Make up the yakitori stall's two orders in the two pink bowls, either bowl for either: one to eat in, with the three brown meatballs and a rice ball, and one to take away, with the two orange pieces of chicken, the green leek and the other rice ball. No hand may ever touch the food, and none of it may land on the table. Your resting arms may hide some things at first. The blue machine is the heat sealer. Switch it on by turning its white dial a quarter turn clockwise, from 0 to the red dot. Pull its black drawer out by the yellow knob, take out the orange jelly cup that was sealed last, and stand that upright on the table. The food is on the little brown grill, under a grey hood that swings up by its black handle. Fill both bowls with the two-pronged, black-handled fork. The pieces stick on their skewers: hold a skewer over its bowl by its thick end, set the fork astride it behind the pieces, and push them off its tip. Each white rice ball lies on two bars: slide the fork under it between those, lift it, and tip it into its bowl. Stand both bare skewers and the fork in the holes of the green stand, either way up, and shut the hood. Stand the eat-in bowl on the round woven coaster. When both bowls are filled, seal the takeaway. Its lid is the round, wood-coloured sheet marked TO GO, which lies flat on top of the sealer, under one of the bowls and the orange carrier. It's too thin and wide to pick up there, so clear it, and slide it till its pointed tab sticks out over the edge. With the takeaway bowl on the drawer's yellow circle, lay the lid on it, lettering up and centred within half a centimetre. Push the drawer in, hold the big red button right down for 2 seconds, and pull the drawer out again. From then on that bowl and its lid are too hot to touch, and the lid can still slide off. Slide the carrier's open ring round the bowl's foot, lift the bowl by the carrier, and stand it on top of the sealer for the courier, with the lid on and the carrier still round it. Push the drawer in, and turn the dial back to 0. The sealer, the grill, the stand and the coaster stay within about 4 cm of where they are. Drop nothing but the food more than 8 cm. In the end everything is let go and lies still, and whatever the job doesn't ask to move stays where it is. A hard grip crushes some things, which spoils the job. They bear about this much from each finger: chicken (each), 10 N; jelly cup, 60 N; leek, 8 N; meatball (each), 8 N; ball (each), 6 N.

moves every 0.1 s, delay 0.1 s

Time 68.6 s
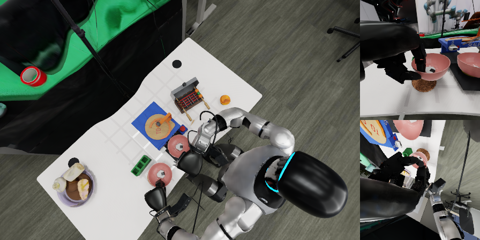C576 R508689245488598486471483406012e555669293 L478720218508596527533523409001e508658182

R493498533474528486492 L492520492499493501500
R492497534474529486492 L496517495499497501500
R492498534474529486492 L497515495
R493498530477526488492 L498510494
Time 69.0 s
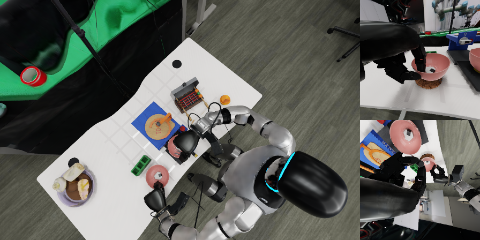C576 R505689257496591460435466431012e564675296 L476726217505596528538524411001e509663184

R494499526480522489492 L499505494
R495499519485516492492 L500503495498500500524
R497500514489512494492 L501503497498500500524
R499500507495506497492 L501503496498500500518
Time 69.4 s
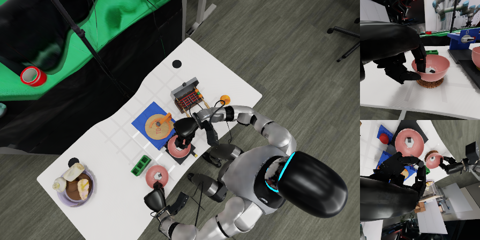C576 R503688265494582443418463456012e568677297 L476727217505596528538525411009e509665185

R500500502 L501503496498500500512
L501502497499500500509
R501500498 L500502498499500500507
R501500498 L500501498499500500506
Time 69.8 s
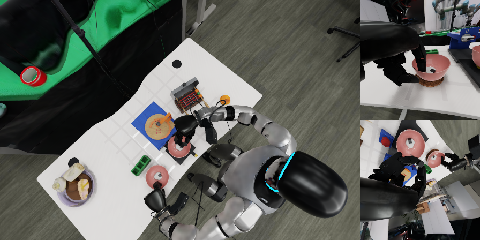C576 R503688266494581442417464459012e569678297 L476727216505596527538524411016e509665185

L500501499499500500505
L501500500500500500505
L500500500500500500505
L500489498500500499505
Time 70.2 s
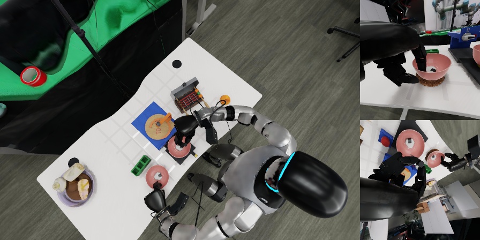C576 R503688266493581442417463458012e569678297 L476727216505596527538523411017e509663184

L498478496500500500505
L498471498501501499517
L499470501503501499517
L503470514506502494514
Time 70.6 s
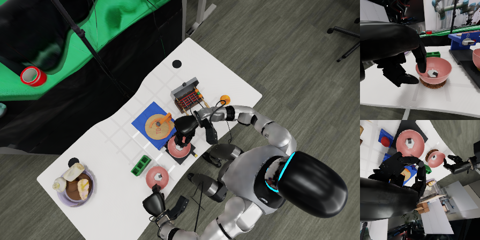C576 R503688266494581442417464458012e569678297 L475719212505597525538521410025e509657182

L507470527508504490510
L513466546512506483508
L516462556513507480506
L520460564515508477505
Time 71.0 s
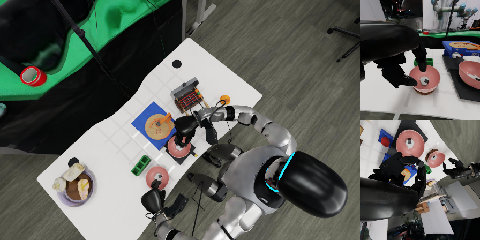C576 R503688266494581442417464458012e569678297 L479709224523592533536523410030e508652182

L522460566515508476505
L523461567516507475505
L524462567516507475505
L522467559514506478505
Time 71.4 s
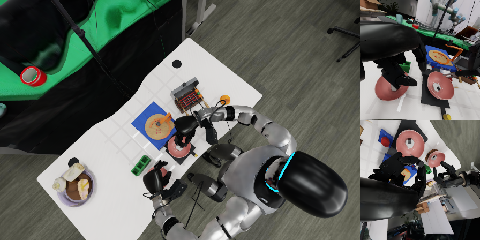C576 R503688266494581442417464458012e569678297 L487697246552574542535526410030e505652187

L520471551512505481500
L515478538510504487500e496512514
L512482530508503491500e498511511
L505485519506501496500
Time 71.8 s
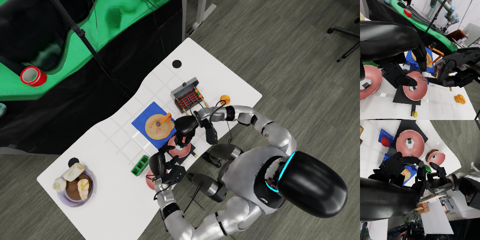C576 R503688266494581442417464458012e569678297 L493693259566560545536527411031e502655192

L502487511505501498500
L500489507504501500500
L501489507504501500500
L500490506504501500500
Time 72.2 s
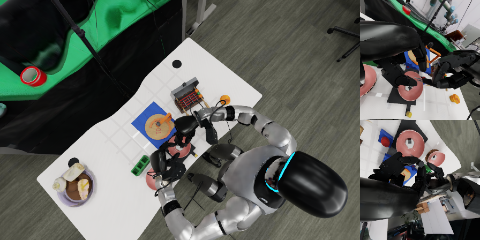C576 R503688266494581442417464458012e569678297 L494692261569557545536527411031e502657193

L500490506504501501500
L500492505503501501500
L500495503
L500496502
